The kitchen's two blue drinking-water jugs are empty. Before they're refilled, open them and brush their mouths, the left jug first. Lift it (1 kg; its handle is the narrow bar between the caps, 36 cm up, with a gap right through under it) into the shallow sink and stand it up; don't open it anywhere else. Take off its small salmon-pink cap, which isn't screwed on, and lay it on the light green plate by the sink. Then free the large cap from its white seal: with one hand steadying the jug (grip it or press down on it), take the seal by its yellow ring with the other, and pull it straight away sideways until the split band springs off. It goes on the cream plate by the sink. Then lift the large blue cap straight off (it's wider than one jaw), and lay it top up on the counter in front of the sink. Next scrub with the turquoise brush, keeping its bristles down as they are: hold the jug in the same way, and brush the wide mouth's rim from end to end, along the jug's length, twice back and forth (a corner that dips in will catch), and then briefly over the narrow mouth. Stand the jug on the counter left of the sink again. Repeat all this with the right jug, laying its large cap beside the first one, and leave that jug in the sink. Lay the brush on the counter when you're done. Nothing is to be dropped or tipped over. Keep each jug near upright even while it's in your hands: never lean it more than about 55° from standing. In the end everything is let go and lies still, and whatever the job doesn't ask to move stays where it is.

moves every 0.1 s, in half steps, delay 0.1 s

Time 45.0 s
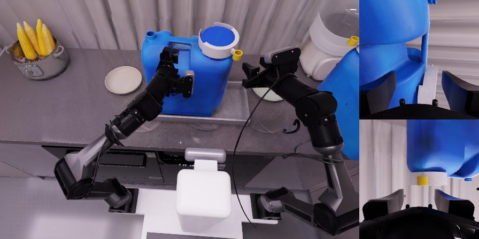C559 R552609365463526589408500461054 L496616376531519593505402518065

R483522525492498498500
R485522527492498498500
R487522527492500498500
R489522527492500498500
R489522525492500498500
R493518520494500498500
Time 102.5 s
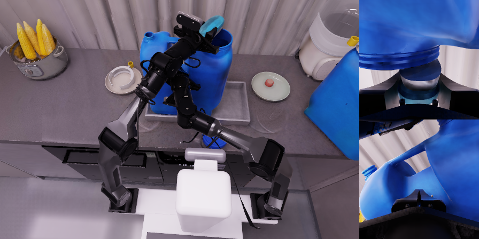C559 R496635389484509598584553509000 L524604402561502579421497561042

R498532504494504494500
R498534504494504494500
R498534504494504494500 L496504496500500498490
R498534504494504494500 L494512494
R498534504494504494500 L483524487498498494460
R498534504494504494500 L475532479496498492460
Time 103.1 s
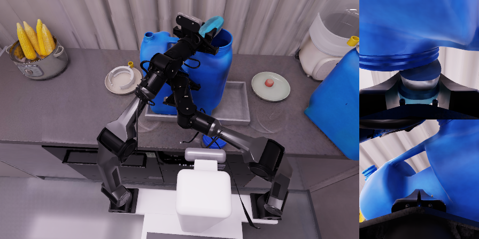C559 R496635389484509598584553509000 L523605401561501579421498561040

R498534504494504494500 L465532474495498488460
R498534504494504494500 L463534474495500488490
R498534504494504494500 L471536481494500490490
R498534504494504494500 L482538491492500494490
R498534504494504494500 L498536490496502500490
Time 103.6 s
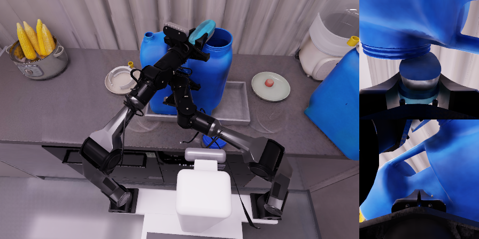C559 R496635389484509598584553509000 L516606395560494580420505560040

R498534504494504494500 L511534485500504504490
R498534504494504494500 L554530467509512514490
R498534504494504494500 L596524451515518521490
R498534504494504494500 L628514448512522533490
R498534504494504494500 L638504455508520544490
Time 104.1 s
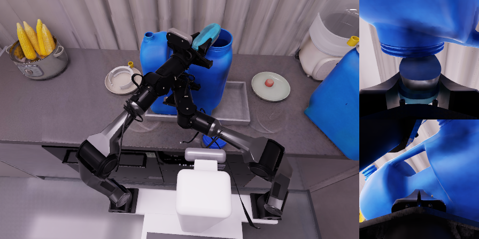C559 R496635389484509598584553509000 L525605387566491574425495566040

R498534504494504494500 L604518491490512545490
R498534504494504494500 L569534517474504541490
R498534504494504494500 L535540522473500529490
R498534504494504494500 L517538515479500519490
R498534504494504494500 L504546500496502506490
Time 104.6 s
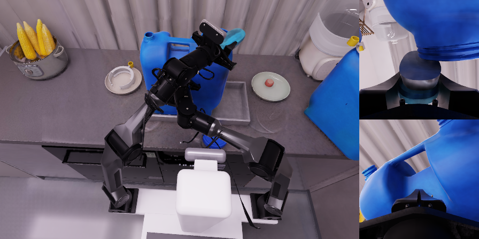C559 R496635389484509598584553509000 L539606387570511571431484571040

R498534504494504494500 L499566488506504502490
R498534504494504494500 L466554494509498484490
R498534504494504494500 L430536505506492470490
R498534504494504494500 L398530533492484466490
R498534504494504494500 L373530558480476469490
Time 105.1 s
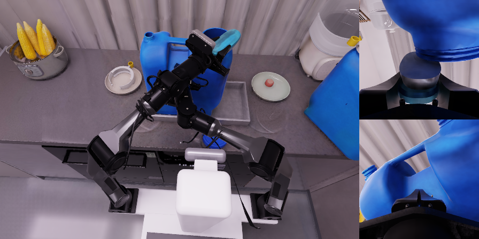C559 R496635389484509598584553509000 L532607384569495572428488569040

R498534504494504494500 L399530569473478481490
R498534504494504494500 L437532569473484489490
R498534504494504494500 L480534537482494499490
R498534504494504494500 L504536508490502502490
R498534504494504494500 L545532476505510512490
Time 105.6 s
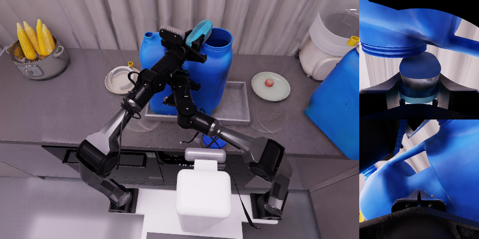C559 R496635389484509598584553509000 L514606394559493581419506559040

R498534504494504494500 L578530454513516519490
R498534504494504494500 L619516444514522531490
R498534504494504494500 L644504447512524539490
R498534504494504494500 L619510478496516542490
R498534504494504494500 L582518504480508543490
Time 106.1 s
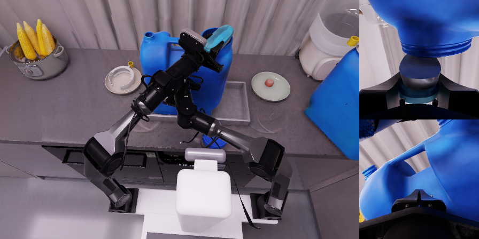C559 R496635389484509598584553509000 L534604385570496571429486569040

R498534504494504494500 L543532520474502533490
R498534504494504494500 L521540521475498523490
R498534504494504494500 L512556503489502513490
R498534504494504494500 L510564492500504506490
R498534504494504494500 L480554491507500488490
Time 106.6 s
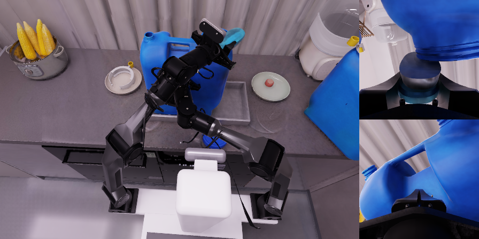C559 R496635389484509598584553509000 L538606387570508571431484570040

R498534504494504494500 L454542496509496476490
R498534504494504494500 L411534520498488468490
R498534504494504494500 L374528544486480467490
R498534504494504494500 L387530566477478475490
R498534504494504494500 L419530572471482485490
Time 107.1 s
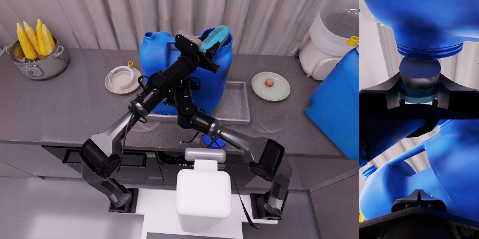C559 R496635389484509598584553509000 L523606388565491576424497565040

R498534504494504494500 L466534548478490497490
R498534504494504494500 L495532520486498501490
R498534504494504494500 L531532486500506510490
R498534504494504494500 L556530463511510515490
R498534504494504494500 L606518449515520525490
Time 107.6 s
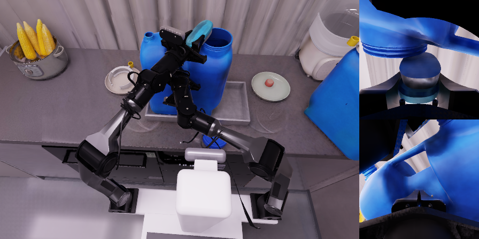C559 R496635389484509598584553509000 L515606393560492580420504560040

R498534504494504494500 L643506445516526535490
R498534504494504494500 L631504467502520542490
R498534504494504494500 L600506489488512545490
R498534504494504494500 L555526511476504537490
R498534504494504494500 L529542523471498527490
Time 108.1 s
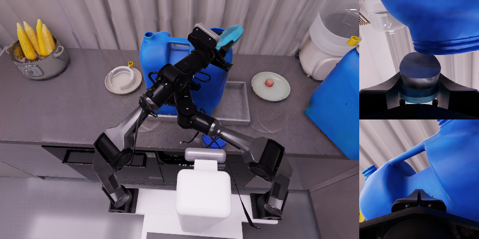C559 R496635389484509598584553509000 L537604386570505571431483570040

R498534504494504494500 L511532513477498513490
R498534504494504494500 L502514502484498501490
R498534504494504494500 L489486487489500487490
R498534504494504494500 L481466479489498477490
R498534504494504494500 L479458477491498474490
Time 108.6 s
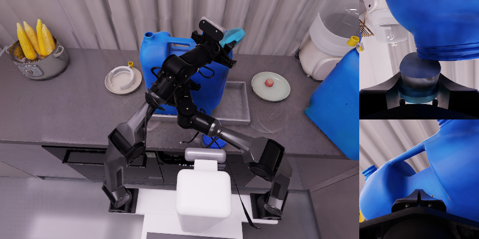C559 R496635389484509598584553509000 L538606387569513571430490571040

R498534504494504494500 L479454477495498476490
R498534504494504494500 L487468485499500484490
R498534504494504494500 L496486490500500492490
R498534504494504494500 L502498496
R498532504494504494500 L504504498
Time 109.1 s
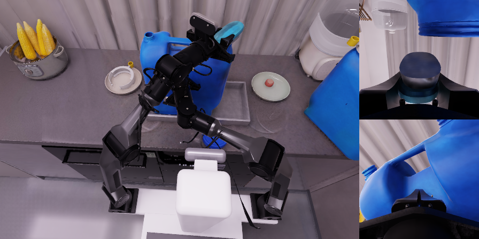C559 R496635389484509598584553509000 L535599384570507572428501570040

R498534504494504494500 L502502496
R498534504494504494500 L502502496
R498534504494504494500 L502500496
R498534504494504494500 L502498496
R498534504494504494500 L502498496
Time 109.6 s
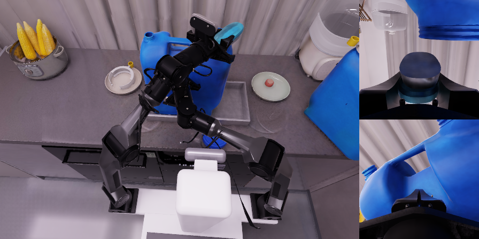C559 R496635389484509598584553509000 L535600384570507572428501570040

R498534504494504494500
R498534504494504494500
R498534504494504494500
R498534504494504494500
R498534504494504494500 L492502504
R498534504494504494500 L484504507500496502490
R498532504494504494500 L463504516500492502490
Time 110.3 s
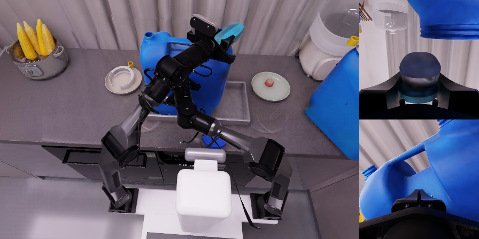C559 R496635389484509598584553509000 L535600384570507571428501570040

R498534504494504494500 L447504523500488500490
R498534504494504494500 L418504534502482500490
R498534504494504494500 L400502539502478500490
R498534504494504494500 L376502544502472500490
R498534504494504494500 L360502545504468498490
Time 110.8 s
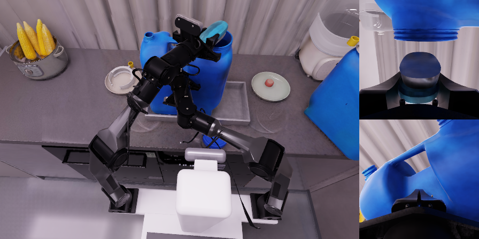C559 R496635389484509598584553509000 L521600388562507578422500563040

R498534504494504494500 L350504546504466498490
R498534504494504494500 L346504548504466498490
R498534504494504494500 L358504543504468498490
R498534504494504494500 L372506538502472500490
R498534504494504494500 L398510533502476500490
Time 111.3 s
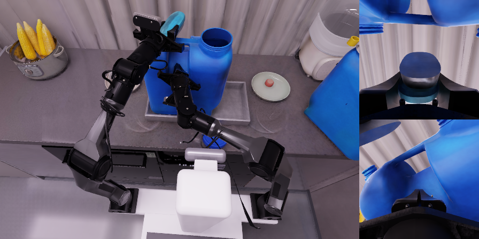C559 R496635389484509598584553509000 L490599396542503591409501542040

R498534504494504494500 L417512528500480500490
R498534504494504494500 L441512525498486500490
R498534504494504494500 L457514524498490502490
R498534504494504494500 L477514519498494502490
R498534504494504494500 L491516516
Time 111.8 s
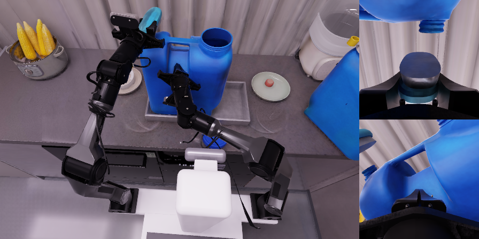C559 R496635389484509598584553509000 L474598398531500595405500531040

R498534504494504494500 L499518516
R498532504494504494500 L501516516
R498534504494504494500 L499516516
R498534504494504494500 L499516516
R498534504494504494500 L501516516
R498534504494504494500 L503514514
R498534504494504494500 L503512512
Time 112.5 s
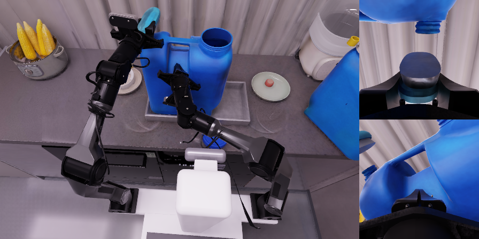C559 R496635389484509598584553509000 L474598399531500595405500531040

R498534504494504494500 L502508508
R498534504494504494500 L502502504
R498534504494504494500
R498534504494504494500
R498534504494504494500
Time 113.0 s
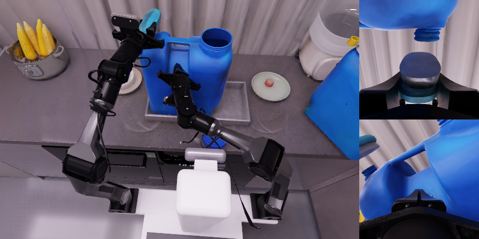C559 R496635389484509598584553509000 L474600400531502595405500531040

R498534504494504494500 L500496498
R498534504494504494500 L500496498
R498534504494504494500 L498496498
R498532504494504494500 L498496498
R498534504494504494500
R498534504494504494500
R498534504494504494500
R498534504494504494500
R498534504494504494500
R498534504494504494500 L502508500
R498534504494504494500 L502514500498502500490
R498534504494504494500 L504530500
R498534504494504494500 L504542500
R498534504494504494500 L504542498
R498534504494504494500 L504534496
R498534504494504494500 L502522494
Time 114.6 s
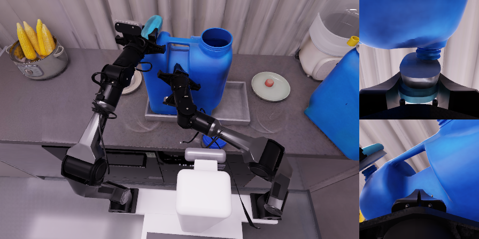C559 R496635389484509598584553509000 L475607401531503595405501531040

R498534504494504494500 L502518492
R498534504494504494500 L500518496
R498534504494504494500 L496518498
R498534504494504494500 L480518505498496500490
R498534504494504494500 L468518510496492500490
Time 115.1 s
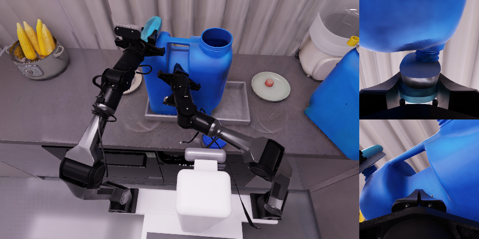C559 R496635389484509598584553509000 L474607400531500595405500531040

R498534504494504494500 L463518512496490500490
R498534504494504494500 L463520512496490500490
R498534504494504494500 L478520507496494500490
R498534504494504494500 L492518502
R498534504494504494500 L512520497494502502490
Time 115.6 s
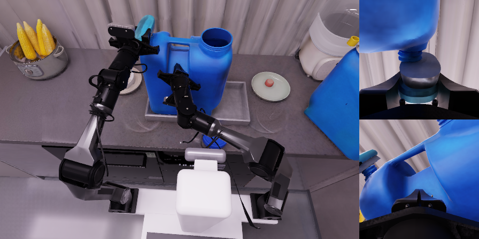C559 R496635389484509598584553509000 L468607402526499596404501526040

R498534504494504494500 L526520493494506502490
R498534504494504494500 L536518490494510502490
R498534504494504494500 L545520488494512502490
R498534504494504494500 L538520490494510502490
R498534504494504494500 L528520493494506502490
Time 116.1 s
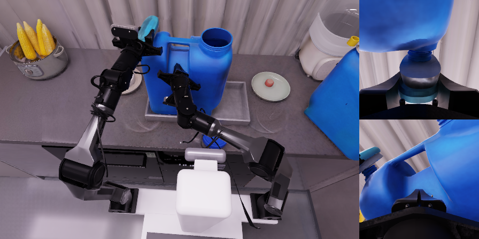C559 R496635389484509598584553509000 L472607400530499596404501530040

R498534504494504494500 L506520500494502502490
R498534504494504494500 L490520504494498502490
R498534504494504494500 L474518509494494500490
R498534504494504494500 L465518512494490500490
R498534504494504494500 L465520512494490500490
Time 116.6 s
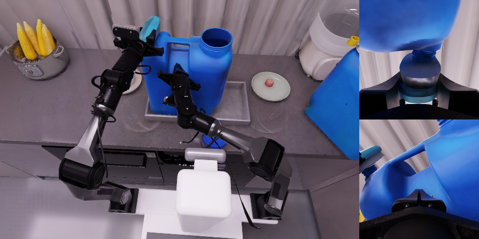C559 R496635389484509598584553509000 L472607400530499596404501530040

R498532504494504494500 L470518509494492500490
R498534504494504494500 L482514503494496502490
R498534504494504494500 L490508499
R498534504494504494500 L494500492
R498534504494504494500 L493494486
